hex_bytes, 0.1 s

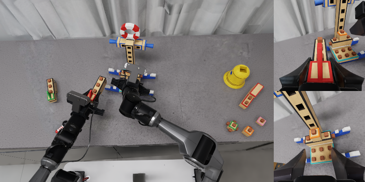R -40 729 391, 0 67 74, 94 25 -22, 50. L -193 737 337, 31 32 89, 93 9 -35, 31. Camera 888, -2 91 42, 100 2 0

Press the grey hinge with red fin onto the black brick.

7CF81B7D78217B28648137768797E57D577B838FFF
